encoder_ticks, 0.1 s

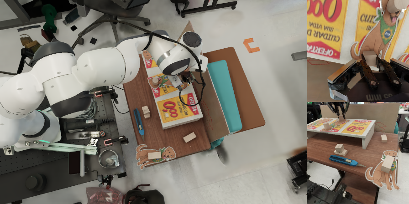R joints -9 41 21 -89 -18 127 -1, 700 95 106, 1 0 -100, -30 95 0, 29. Camera 459 -324 1159, 7 30 -95, 98 -21 1
1946,2509,2282,1037,1843,3498,2038,29

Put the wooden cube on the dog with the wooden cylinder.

1944,2511,2285,1043,1846,3486,2028,0
